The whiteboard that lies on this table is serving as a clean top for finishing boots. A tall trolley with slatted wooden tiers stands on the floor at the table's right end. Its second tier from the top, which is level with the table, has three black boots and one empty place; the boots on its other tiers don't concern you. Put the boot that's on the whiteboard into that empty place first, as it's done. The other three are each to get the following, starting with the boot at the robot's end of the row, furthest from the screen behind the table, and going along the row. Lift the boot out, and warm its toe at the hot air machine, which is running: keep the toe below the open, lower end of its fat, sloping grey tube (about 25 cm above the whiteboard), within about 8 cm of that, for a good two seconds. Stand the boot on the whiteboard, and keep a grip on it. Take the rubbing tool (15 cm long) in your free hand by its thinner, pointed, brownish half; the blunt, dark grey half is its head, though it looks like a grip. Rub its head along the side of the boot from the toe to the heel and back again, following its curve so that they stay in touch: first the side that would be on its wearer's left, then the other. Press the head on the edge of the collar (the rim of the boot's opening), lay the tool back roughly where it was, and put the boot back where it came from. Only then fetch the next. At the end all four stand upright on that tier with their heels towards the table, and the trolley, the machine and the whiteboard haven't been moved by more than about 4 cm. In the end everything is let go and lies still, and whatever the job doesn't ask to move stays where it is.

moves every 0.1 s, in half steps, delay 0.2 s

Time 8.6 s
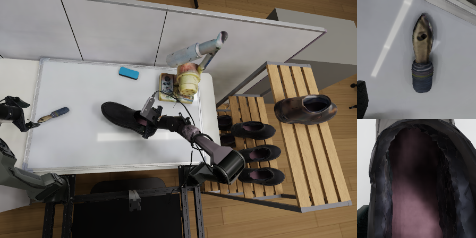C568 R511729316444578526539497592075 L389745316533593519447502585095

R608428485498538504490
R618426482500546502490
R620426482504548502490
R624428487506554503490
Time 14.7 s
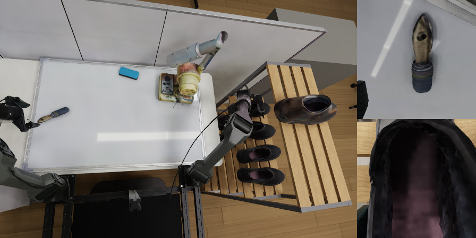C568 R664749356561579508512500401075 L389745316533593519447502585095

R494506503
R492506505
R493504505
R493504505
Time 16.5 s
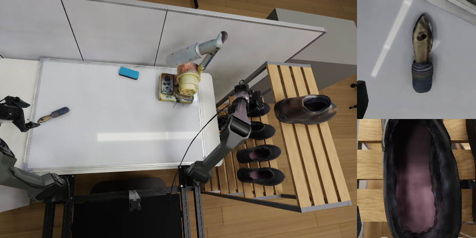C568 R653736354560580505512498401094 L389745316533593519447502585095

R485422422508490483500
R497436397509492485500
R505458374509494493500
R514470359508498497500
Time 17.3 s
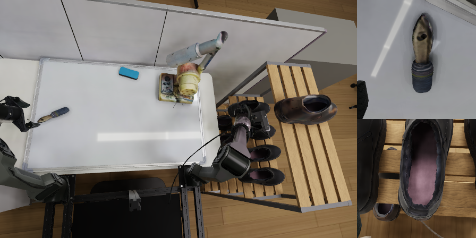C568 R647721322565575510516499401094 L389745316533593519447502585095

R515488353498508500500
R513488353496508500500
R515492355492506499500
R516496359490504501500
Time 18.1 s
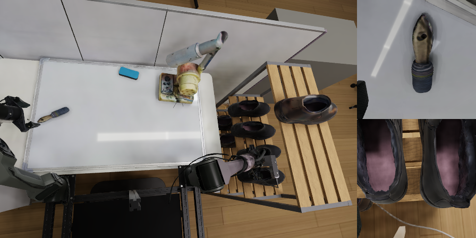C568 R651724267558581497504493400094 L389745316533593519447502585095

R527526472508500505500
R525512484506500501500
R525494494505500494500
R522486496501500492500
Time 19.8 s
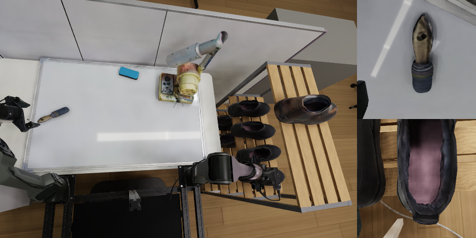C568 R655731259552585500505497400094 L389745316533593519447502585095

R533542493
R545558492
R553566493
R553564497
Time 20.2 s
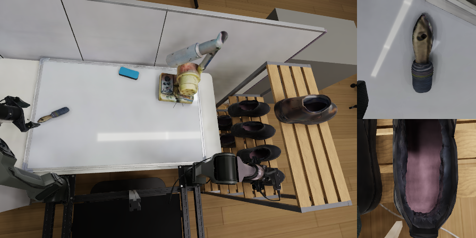C568 R659735258552585500505497400094 L389745316533593519447502585095

R550560498
R540548500
R532540501
R520526502
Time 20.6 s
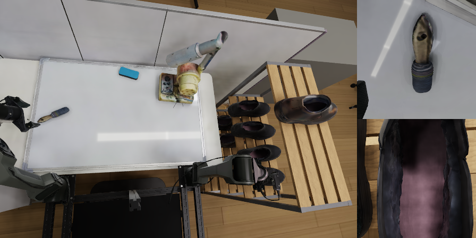C568 R666745257552585500505497400094 L389745316533593519447502585095

R512516501
R506508503
R502506502
R500504502
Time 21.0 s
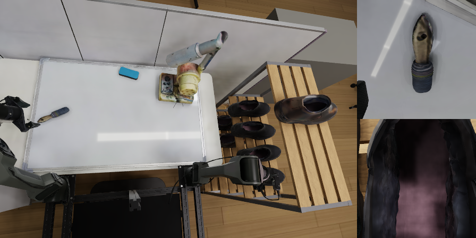C568 R670750257553585500504497400094 L389745316533593519447502585095

R498504502
R498504502
R498504502
R498504502
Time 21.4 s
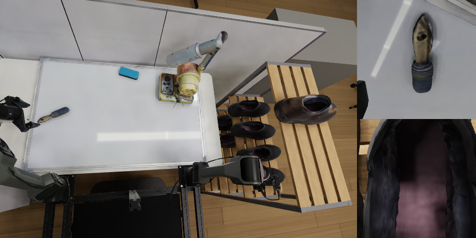C568 R671750257553585500505497400094 L389745316533593519447502585095

R498504502
hold
hold
hold
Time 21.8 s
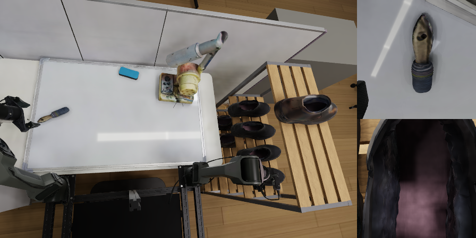C568 R671750257553585500505497400094 L389745316533593519447502585095

R498500502500500500460 L500500500500500500461
R498500502500500500460 L500500500500500500461
R498502502500502500460 L500500500500500500475
R498502500500502500460 L500500500500500500494
R498502500502502500460
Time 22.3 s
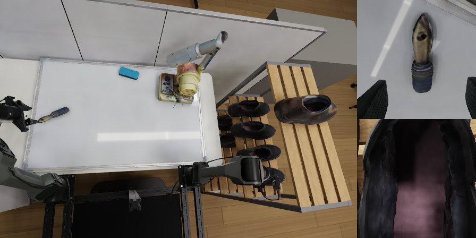C568 R671750257553585500505497400075 L389745316533593519447502585059

R498502500502500500460
hold
hold
hold
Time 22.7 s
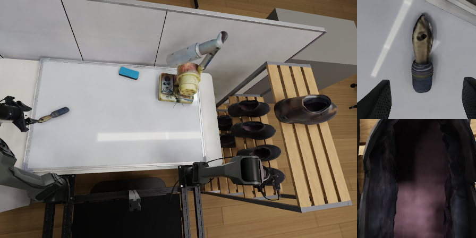C568 R671750257553585500504498400075 L389745316533593519447502585056

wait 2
R498500502
R498498502
R500484502
R500470502
R496446500498500498490
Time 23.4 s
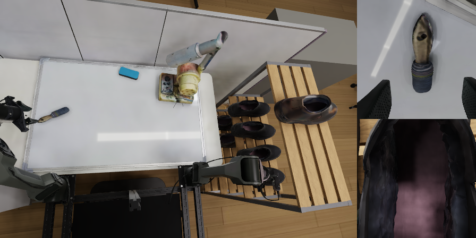C568 R671750257553585500504498400075 L389745316533593519447502585056

R494422499
R488408495495498488490
R491396493490498479490
R489392491489498471490
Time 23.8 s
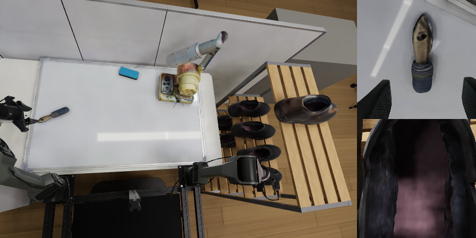C568 R666747257548588500505498400075 L389745316533593519447502585056

R479398490490500471490
R468404495492500471490
R462404499492502471490
R453394506497502468490
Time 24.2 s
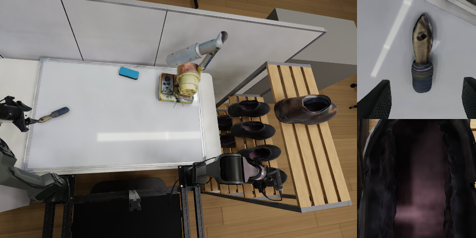C568 R661735256554584497506493400075 L389745316533593519447502585056

R447382511499504464490
R437376527503498462490
R432376540507494462490
R429386554509486469490
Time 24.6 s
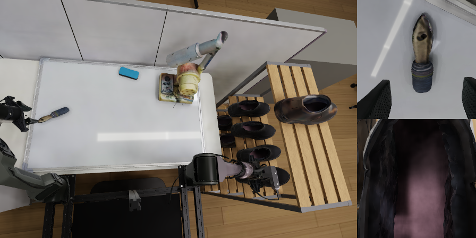C568 R650723258562578495504491400075 L389745316533593519447502585056

R428396564510478475490
R429408572510468483490
R433412578509460487490
R432414588507448489490
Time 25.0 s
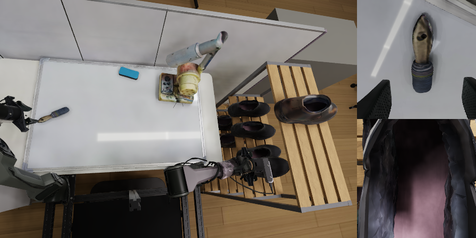C568 R635712267568573504512495401075 L389745316533593519447502585056

R429420594507440491490
R425426596507434493490
R422432593507432495490
R418436589507428495490
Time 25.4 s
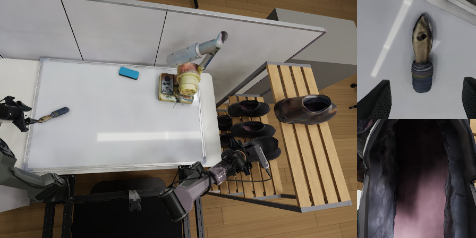C568 R622705281561575525542496409075 L389745316533593519447502585056

R414438587509426493490
R409438580511426491490
R405438576515424491490
R404438566517428491490
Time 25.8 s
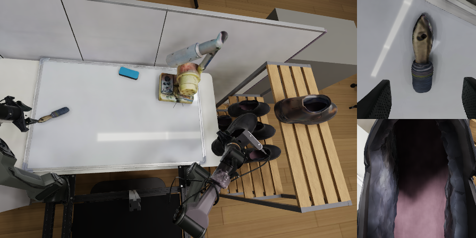C568 R607701294543578545576497435075 L389745316533593519447502585056

R405438558521428490490
R397438549523428492490
R398438543525430492490
R394440541525432494490
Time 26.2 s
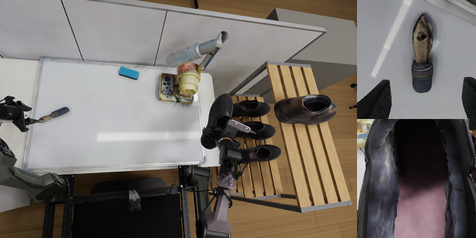C568 R590698303519578560596497473075 L389745316533593519447502585056

R390442539526434498490
R388450540522442500490
R384460546518448502490
R377478551512462505490
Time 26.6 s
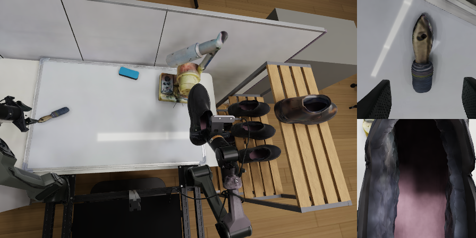C568 R572696306494576565599496513075 L389745316533593519447502585056

R375490557509472507490
R381502570507494507490
R384510582510508505490
R399512594515524507490
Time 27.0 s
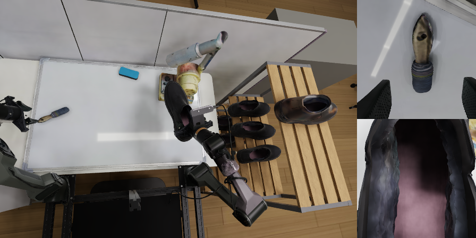C568 R553700311481579558593496536075 L389745316533593519447502585056

R411510599521532510490
R430498592525532514490
R442488585527530514490
R458476565525520514490
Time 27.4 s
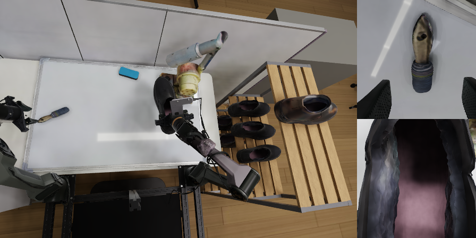C568 R539711322492581559597493523075 L389745316533593519447502585056

R470468550521512512490
R481462534517504510490
R486460525515500507490
R490458521514498505490
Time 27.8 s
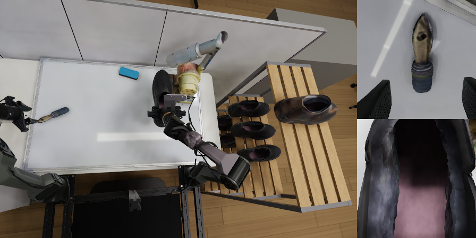C568 R533714330497577564599495510075 L389745316533593519447502585056

R490458519514498505490
R490460519514498505490
R492460519514498505490
R493466515512498505490
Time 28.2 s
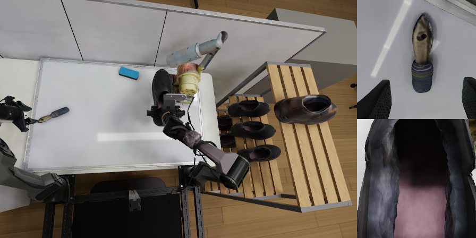C568 R533714330497576564599496510075 L389745316533593519447502585056

R495476510508498505490
R498484504506500503490
R500490502
R502494500
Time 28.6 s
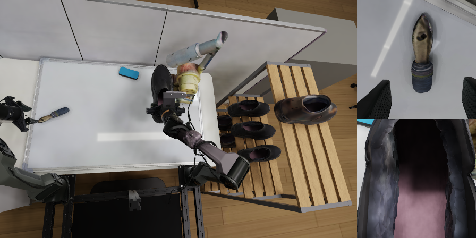C568 R531711332495573568599497511075 L389745316533593519447502585056

hold
hold
hold
hold
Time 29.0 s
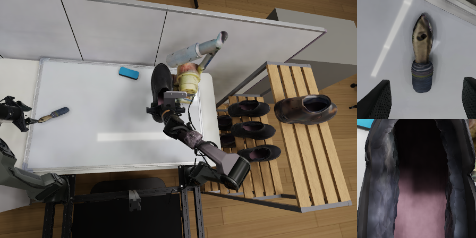C568 R531709333495572569599497511075 L389745316533593519447502585056

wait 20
R498502498498498500490
R494502497498496500490
R479508486494484499490
R466514477488474499490
R441524461484456497490
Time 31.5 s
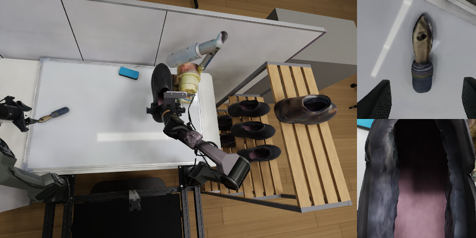C568 R531710332495573569599496511075 L389745316533593519447502585056

R420530449480442496490
R403536443482428496490
R393540440484422497490
R387546442488418499490
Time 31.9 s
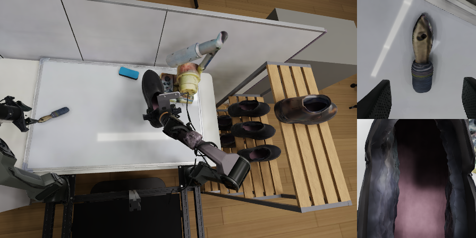C568 R525713326484579559594494534075 L389745316533593519447502585056

R383546442490418499490
R379546443494418503490
R377546443497420506490
R374544447499424510490
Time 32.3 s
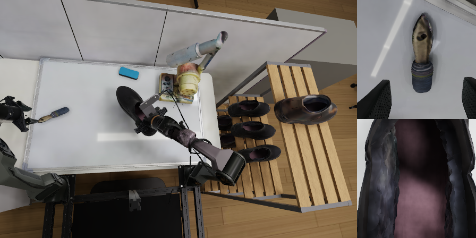C568 R511721317466585540570494572075 L389745316533593519447502585056

R376540449501430514490
R383536456503440516490
R393532460502450518490
R414530474503464514490 L502506500
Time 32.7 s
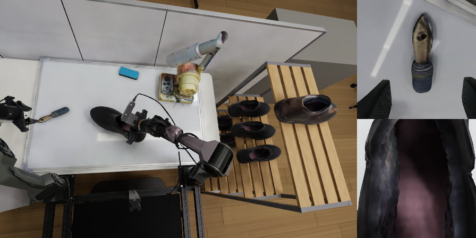C568 R495731307454587518531496595075 L389745316533593519447502585056

R429530482501476512490 L504510502
R450534494501488508490 L509530507
R464538501499498506490 L517548510500502498500
R474536504498504504490 L525564512
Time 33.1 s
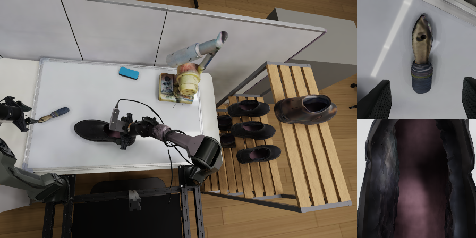C568 R484738302448585507507497600075 L389745317532593519446502584056

R479534506498506504490 L533572513500506498500
R481528506497506506490 L533568513
R486532505497506506490 L531562513
R490534503496506504490 L525550508
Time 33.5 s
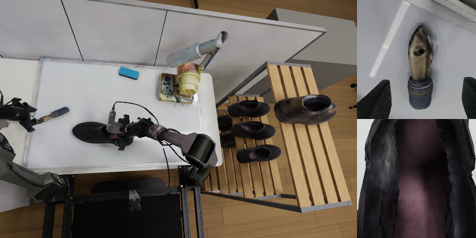C568 R481744302449586506504496600075 L391755319533593519446501584056

R494536499496508502490 L524542506
R500532498494508499490 L520528502
R502532498494508499490 L518520500
R502530496494506499490 L514512497
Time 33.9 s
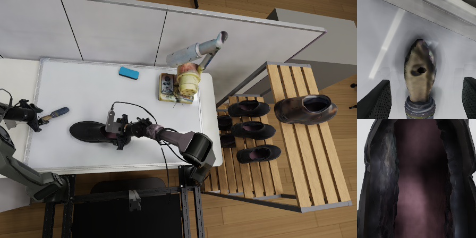C568 R479745302447584507504495600075 L393763321532593520447501585056

R504528496494506499490 L512508497
R504528496494506497490 L512506495
R506526497494506497490 L512504495
R507526495494508497490 L512504495
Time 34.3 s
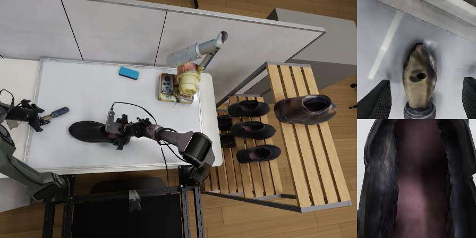C568 R479746303446584507504495600075 L394764321532593520447500585056

R507524495494506497490 L512504495
R504520496496504498490 L510504497
R504518496 L508502497
R504514496 L504500498
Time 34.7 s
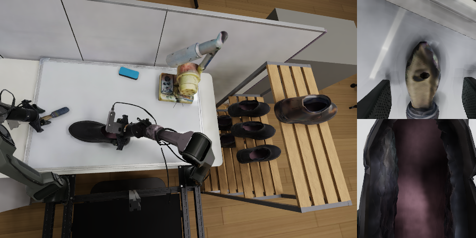C568 R479747302446584507506496600075 L395765321532593519447501585056

R504510496
R504510496
R504510496
R504510496 L500500500500500500460
R504510496 L500500500500500500460
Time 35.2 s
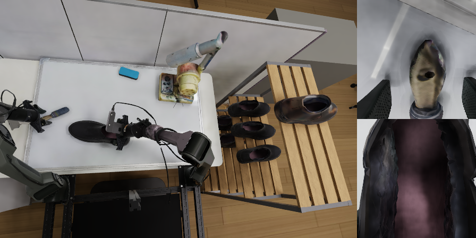C568 R479748302446584507507496600075 L395765321533593519448501585056

R504510496 L500500500500500500460
R502510496 L500500500500500500476
R504510496 L500500500500500500476
R504510496 L500500500500500500476
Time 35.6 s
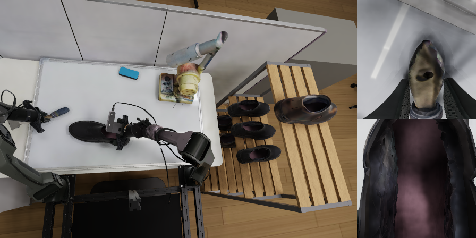C568 R479748302446584507507496600075 L395765321533593519448501585026

R504510496
R504510496
R504510496 L500498500
R504510496
R504510496 L500488500
R504510496 L498476500
R504510496 L493462489499512506490
R504510496 L486452481499524512490
R504510496 L475454464496548520490
R504510496 L466462451494566528490
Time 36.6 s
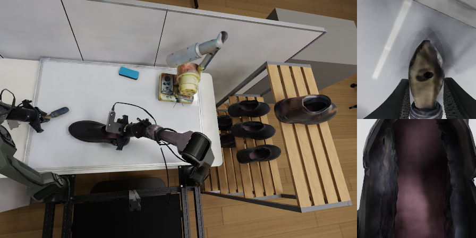C568 R479748302446584507507496600075 L395762320532593518450501587026

R504510496 L467472439489584529490
R504510496 L469478437488592527490
R504510496 L486484436484592521490
R504510496 L497486438481588514490
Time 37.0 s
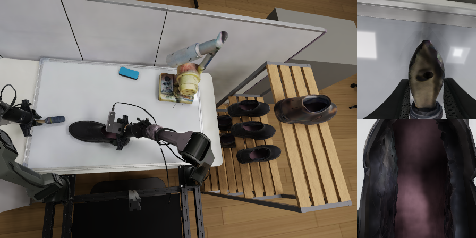C568 R479748302446584507507496600075 L391757312524597504484500599026

R504510496 L520494435476562504490
R504510496 L538502433472536496490
R504510496 L551506444473498488490
R502510496 L558506457475474486490
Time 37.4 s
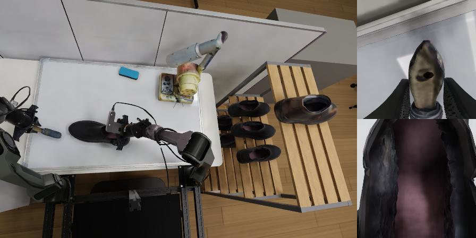C568 R479748302446584507507496600075 L392756304516598486527510596026

R504510496 L552502480483466488490
R504510496 L546502498487470491490
R504510496 L535500511492482495490
R504510496 L527498514494490497490
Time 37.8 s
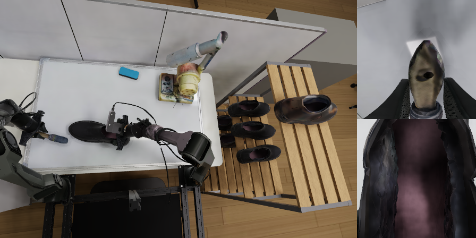C568 R479748302446584507507496600075 L399757299523595477519518596026

R504510496 L517496512496496498490
R504510496 L509496509
R504510496 L506496505
R504510496 L504498502
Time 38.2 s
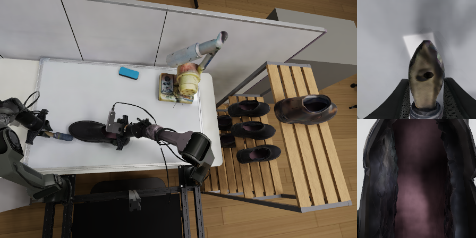C568 R479748302446584507507496600075 L404757300526594477515520597026

R504510496
R504510496
R504510496 L502496500
R504510496 L500496502
R504510496
R504510496
